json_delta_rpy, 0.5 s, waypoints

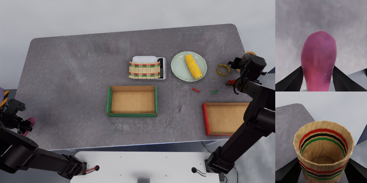R 498 -550 95, 80 -41 -44, -45 -89 1, 57. L 186 562 96, 2 2 -100, -40 -92 -2, 38. Camera 0 -14 878, 41 4 -91, -2 -100 -5

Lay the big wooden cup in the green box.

{"right": {"position": {"x": -53.2, "y": 62.1, "z": 67.7}, "rotation": {"roll": -8.3, "pitch": 8.5, "yaw": 11.4}, "grip": 0.53}, "left": {"position": {"x": 36.2, "y": -167.6, "z": 20.6}, "rotation": {"roll": -2.0, "pitch": 0.4, "yaw": 6.4}, "grip": 0.29}}
